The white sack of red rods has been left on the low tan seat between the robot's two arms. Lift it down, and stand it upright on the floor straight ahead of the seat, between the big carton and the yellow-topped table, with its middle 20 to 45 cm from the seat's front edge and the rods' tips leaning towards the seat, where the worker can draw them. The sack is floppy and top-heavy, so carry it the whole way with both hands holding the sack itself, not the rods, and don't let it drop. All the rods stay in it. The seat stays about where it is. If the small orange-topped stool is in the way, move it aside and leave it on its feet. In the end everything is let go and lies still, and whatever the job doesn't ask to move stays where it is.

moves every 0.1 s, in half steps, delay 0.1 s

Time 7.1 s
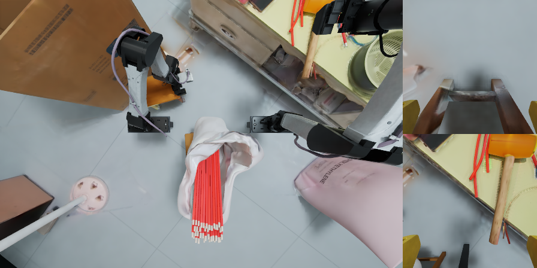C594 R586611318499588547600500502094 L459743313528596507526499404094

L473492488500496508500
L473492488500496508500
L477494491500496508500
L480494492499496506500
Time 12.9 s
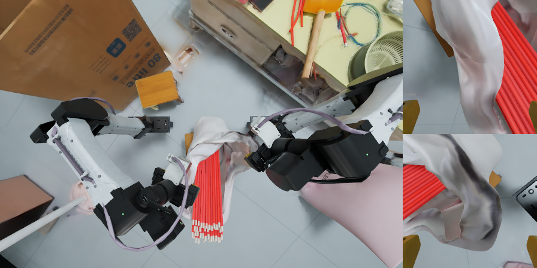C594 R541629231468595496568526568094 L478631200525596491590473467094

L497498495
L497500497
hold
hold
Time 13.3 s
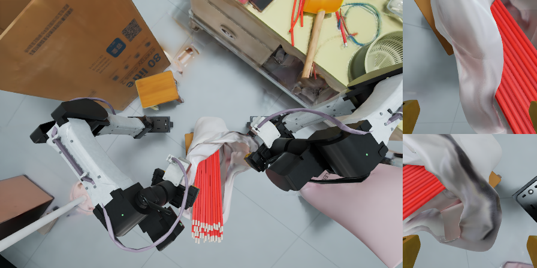C594 R541629231468595496568526568094 L478630199525596490590473467094

hold
hold
R500514502503500497496 L502516500501500504500
R498526502507502492500 L503532497504500507500
R495546503512504489490 L502558500507500513489
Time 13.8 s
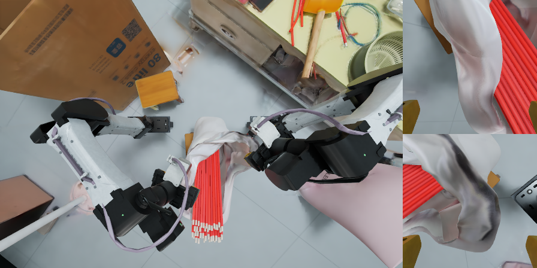C594 R541631232470595498569523569091 L478631197525596488590473467094

R491556504513506487492 L499580504512500518489
R491562504515508486490 L497590507513500522489
R491562506515510486493 L497590507513500522494
R491552506512510489493 L498580511513500520493
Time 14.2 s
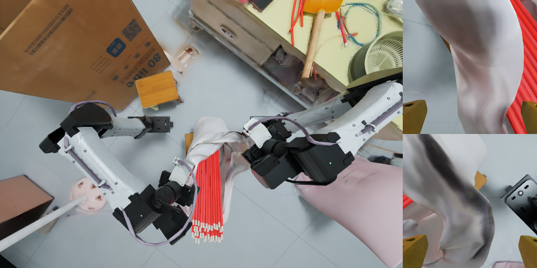C594 R540642232480598508572509568077 L479643195517598492592481466078

R491542506510508492500 L499570513512500518495
R493524504505506497486 L497546515509500512486
R492508502502506502487 L496528517506500509488
R492500502499504504494 L496516517503500505494
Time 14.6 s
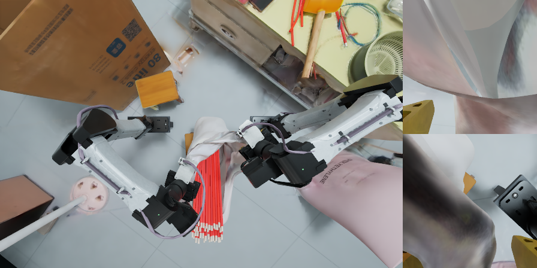C594 R540648233487598514574501567064 L479649195511599495593488466065

R492498500 L498514517503500505500
R492498500 L498514517505502505500
R494498499 L498514517505502503500
R496498501498502502460 L497510513505502503460
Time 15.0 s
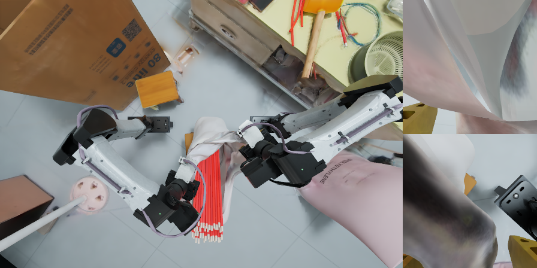C594 R540648233486598514574501567061 L479650196510599496593489466062

R496498501500502502460 L498506509502500502460
R498498502500502502460 L497502507502500502461
R500498502500502500478 L497502507502500502478
R500498502500500500487 L499502504502502500486
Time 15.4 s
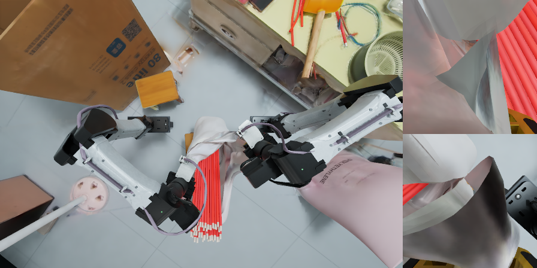C594 R539648232485598513575502566013 L479651196510599495594489467015

R500498502500500500487 L499502504502504500486
R498498502500500500487 L499502504502504500486
R498498500 L499502504
L499502504
L499502504
L501502504
hold
R500482500 L498486502
R502466500 L498470502
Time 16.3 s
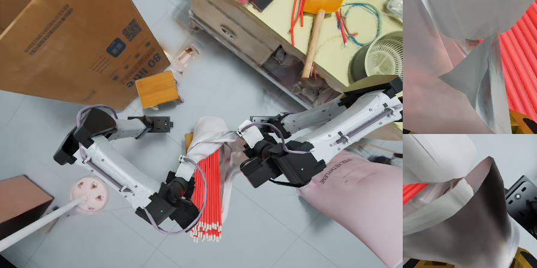C594 R539648233485598513575502566013 L479651196509599495594490467015

R502450498 L498454500
R501446496 L504440491497504495490
R500462492498494500490 L514442479492506490490
R499476486494492501490 L516452472489506488490
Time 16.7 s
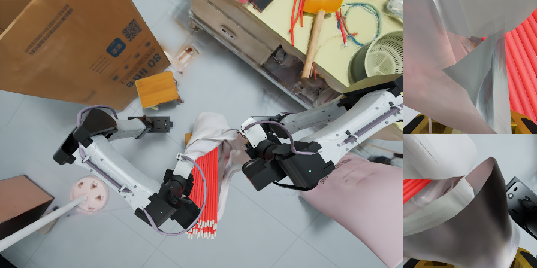C594 R540641234485598516577501563013 L476648201505600502595496468013

R499488486494492501490 L514464472490506490490
R499488488496492501490 L514466472488506490490
R499490488496492501490 L514466472487506488490
R499490488496492501490 L514466472487506488490
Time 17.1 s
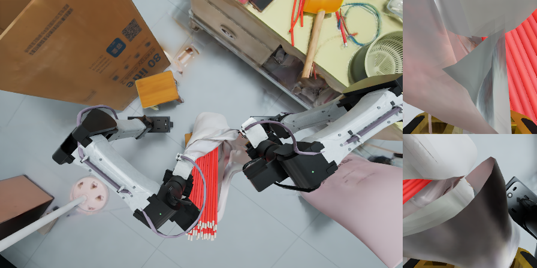C594 R540641234485598516577502563013 L476647200505600502595496468013

R500492490496494501490 L513470475490506490490
R498492492498494500490 L510476479492506492490
R497494497 L505484485495506495490
R494496501 L502492491497506497490
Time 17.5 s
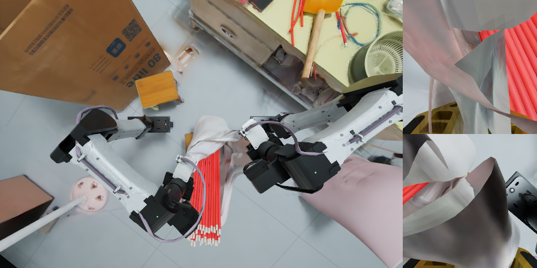C594 R540640232486598512577503564013 L478644198508600498595492469013

R495498503503496503490 L501496494500508498490
R495500505503496503490 L501498494500506498490
R497500507 L501498496500506498490
R499500506 L499498496500506498490
R499500506 L499498496500506498490
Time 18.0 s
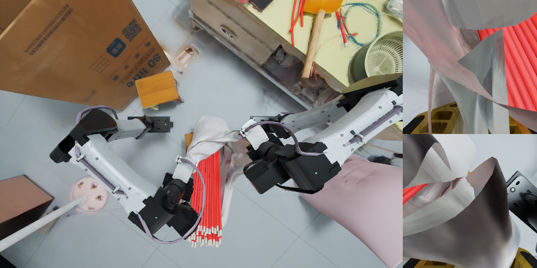C594 R540640232486598512576503565013 L478644198508600498595491469013

R499500506 L499498496500506498490
R499500504 L499498496498506500490
R499500504
R499500504
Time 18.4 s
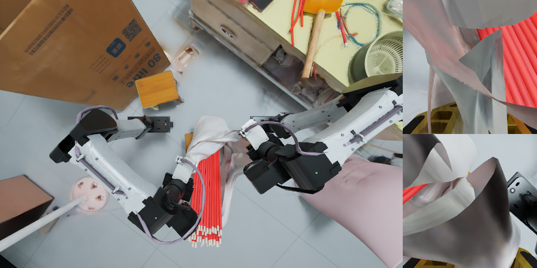C594 R540640232486598512576503565013 L478644198509600498595491469013

R499500504
R499500504
R494500518 L494498511
R488498531 L489496525
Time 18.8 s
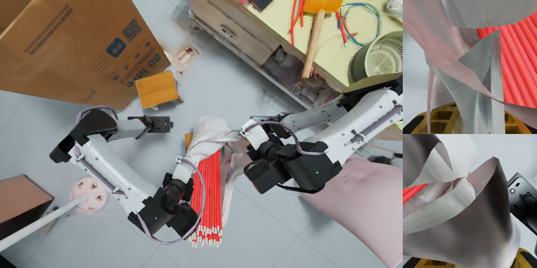C594 R540640232485598512575503566013 L478644198509600498594491468013

R480496558 L480494556500500500490
R472494578502504500490 L467492581500498500490
R474496606502506500490 L465494612500494500490
R479498626502506498490 L471500629500488500490
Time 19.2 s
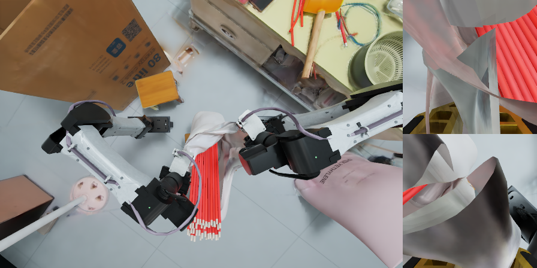C594 R537638242484598512574504567013 L475642206509600498594491468013

R489500644502506498490 L481506646498482502490
R494504651502506498490 L486512651499476504490
R497504652 L486516651497476505490
R494506649 L483518647495478507490
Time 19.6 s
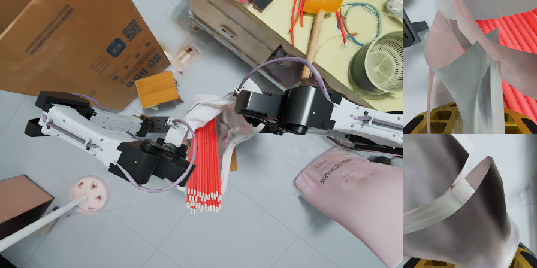C594 R536638269485598515576501565013 L475639234514599501595487472013

R490502650494500501490 L479522644494482510490
R488504648493500504490 L475524639490486512490
R489516646489500505490 L472534633488490513490
R491524643489500506490 L476542630488492513490
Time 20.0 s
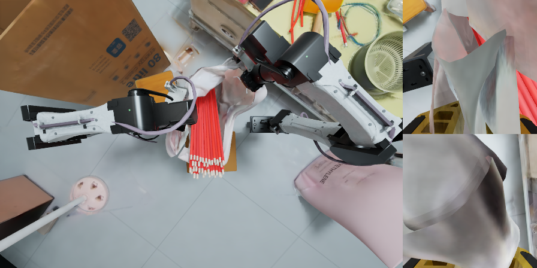C594 R535639296487598517576499565013 L475639262515599503596486476012

R491546637489500506490 L478566622487492513490
R492564631489500506490 L476582614487492513490
R492592610490500508490 L474608594486492511490
R490612594488502509490 L472630576486492511490
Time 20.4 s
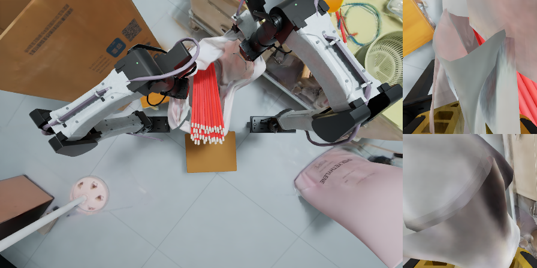C594 R535647320489598518575497566013 L477649286514599505596488477012

R490630576486502509490 L470644560484492512490
R489644564484502512490 L468652548480492513490
R490654537482502512490 L466656522478492511490
R489656517483502514490 L465658498477492509490
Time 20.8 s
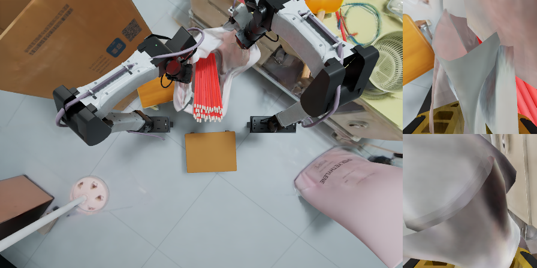C594 R535667336490597520575494566013 L477670302513599507596489476012

R488658492481502515490 L465660471477490509490
R489660480480500513490 L464660459477490507490
R488652472481500515490 L465652450477488507490
R487644470481500515490 L462642449477488507490
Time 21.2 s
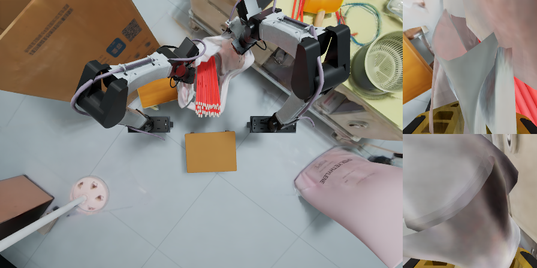C594 R536691338491598520575494565013 L477694305512599507596490475012

R487618470481500515490 L462618449477488509490
R487600470483500514490 L462598449477488509490
R488578472485502516490 L460578449479488509490
R486566472485500516490 L460566449481486508490
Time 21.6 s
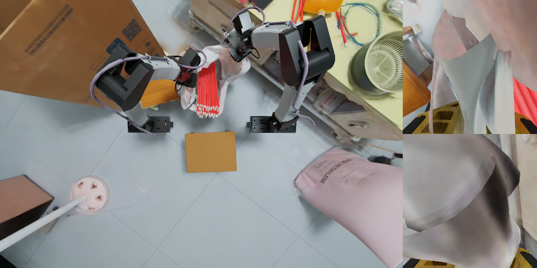C594 R536707338491598518576495565013 L477709305512599505596490474012

R486558472485500516490 L460558449481486506490
R484556475485500516490 L458556450481486508490
R484544473485500518490 L458544448479486509490
R484532473485500518490 L458530448479486509490
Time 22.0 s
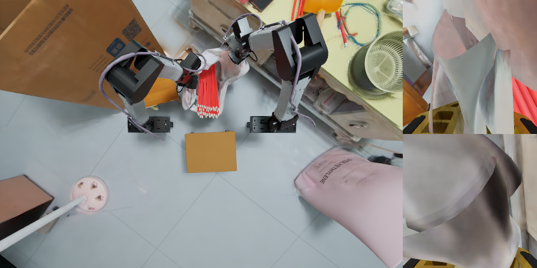C594 R536713338492598518576495565013 L477716305512599505596490474012

R484522473485500518490 L460522449481486508490
R484520475487500517490 L460520449481486506490
R484520475487500517490 L460520449481484506490
R484520475487500517490 L460520449481484506490
R487518476487500515490 L463518451481486508490
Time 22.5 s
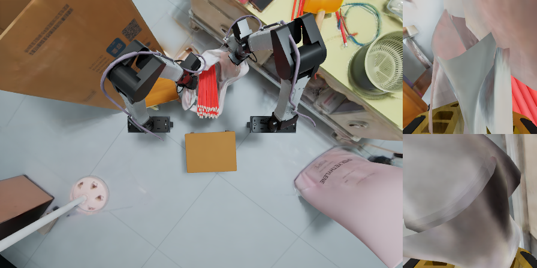C594 R536713337491598517576496565013 L477716304512599505596490474012

R487514478488500513490 L468514458483486506490
R488510482490502510490 L479510468484486503490
R491506488493502508490 L487506478488488501490
R494504493495502505490 L495504487491490498490
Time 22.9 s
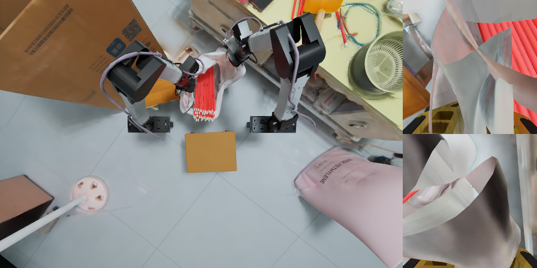C594 R535715335486598514575501566013 L473718300509600501597492477011

R497500495 L500502492493492497490
L503502497496494499490
hold
L504500501
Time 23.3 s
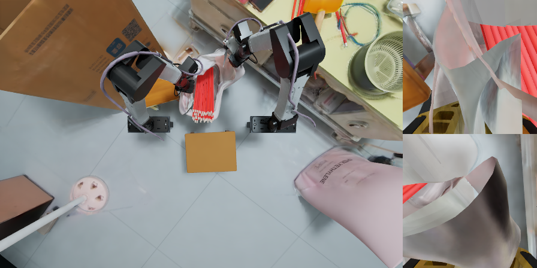C594 R534715335485598513575503567013 L472718298508600498598491480011

L505498505
L505498505
R500506500 L505504505
R500514500 L507512505
R500512500 L505510505
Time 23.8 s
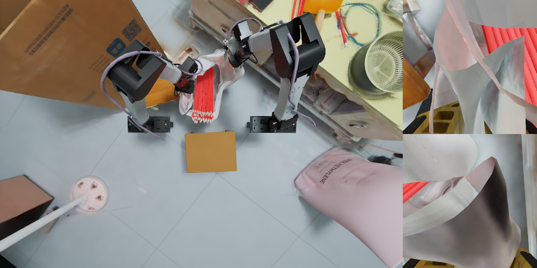C594 R534715335485598512574503567013 L472719298508600497598491481011

R500510500 L505510505
R500504502 L505508505
R500504502 L505508505
R500504502 L505508505
R500504502 L505508505
L503508505
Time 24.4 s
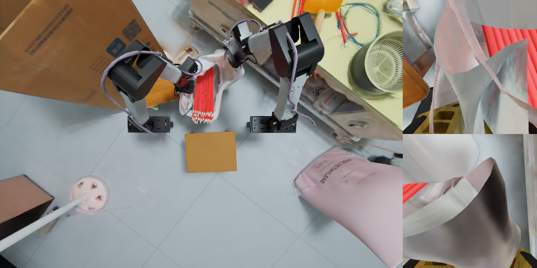C594 R534717335485598512574503567013 L472719298509600497598491481010

L503508505
L505508505
R500500502500504500540 L505508505504502499540
R500500502500504500540 L505508505504502499540
R500500502500502500540 L502506510504500501540
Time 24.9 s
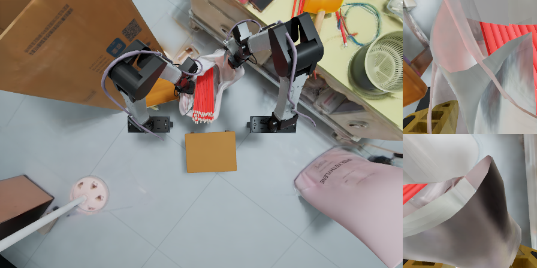C594 R534717334485598512576504565051 L473719296512599493597487479049

R501496504502498500524 L494502520510496506527
R501496504502496500516 L491502523512494508518
R501496504 L491502523512494508505
R501496504 L489500517508494508500
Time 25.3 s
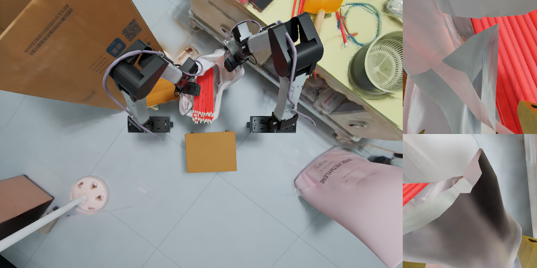C594 R534717334485598511577504564074 L474720296512599494597487478075

R499496504 L490500510506496507500
R498498502 L493500508503496503500
R502478502 L495480505
R506460499 L495460505
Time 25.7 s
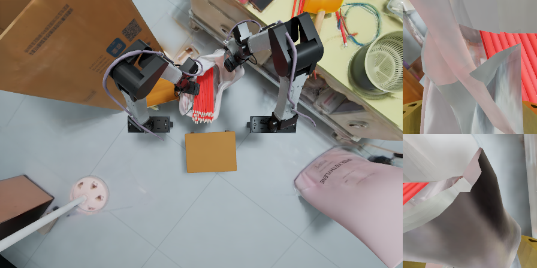C594 R534717334485598511576504565074 L473720297510599496597490479075

R509422496 L497422507
R510384498507500503500 L504386518509500494500
R502356500511500504507 L514362515512500491507
R496350493509500504507 L516356509512500489507
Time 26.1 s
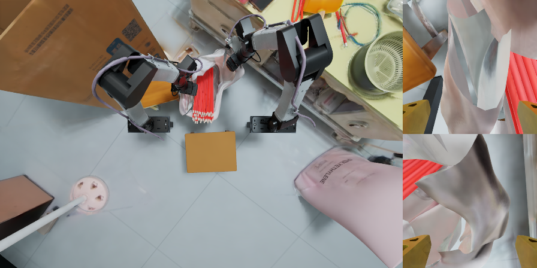C594 R537704332486599509576505565078 L470706295506600493598493480078

R489356488509500502512 L520360498510500490512
R479358496511500504509 L522366489508500490509
R474378510513500505508 L526390490508500490508
R472398512513500505500 L523414493508500490500
